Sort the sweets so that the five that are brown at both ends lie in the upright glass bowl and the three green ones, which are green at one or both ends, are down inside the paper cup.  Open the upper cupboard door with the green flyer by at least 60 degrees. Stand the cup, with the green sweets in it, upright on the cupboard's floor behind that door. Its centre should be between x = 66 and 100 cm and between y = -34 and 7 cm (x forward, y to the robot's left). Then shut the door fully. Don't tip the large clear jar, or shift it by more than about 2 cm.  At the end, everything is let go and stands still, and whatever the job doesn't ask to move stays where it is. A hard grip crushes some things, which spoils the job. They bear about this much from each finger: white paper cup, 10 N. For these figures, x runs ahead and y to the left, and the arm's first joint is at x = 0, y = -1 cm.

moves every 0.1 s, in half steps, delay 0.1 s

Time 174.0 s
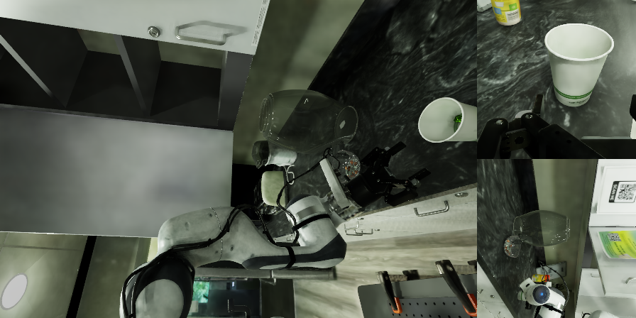C508 R407617316586542529532500405088e374482247

hold
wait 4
R519520509
R543538519
R543540521
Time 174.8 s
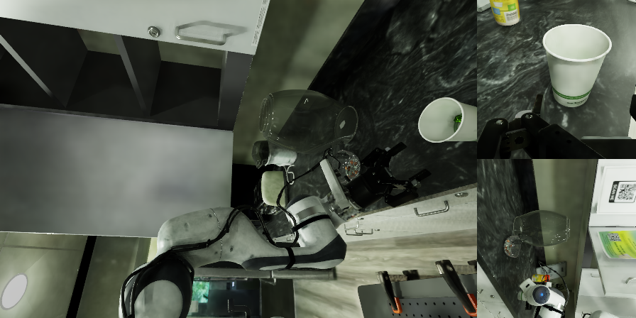C508 R409617316586542529532500405088e375483247

R558552530
R562558538
R565560542
R560560540
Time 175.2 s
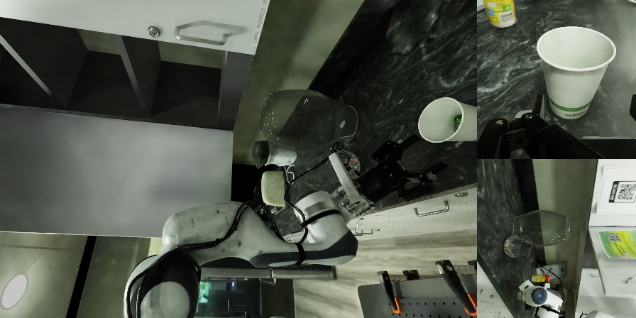C508 R417620318586541529532500405088e379486249

R542552533
R536544530
R532536528
R532530528
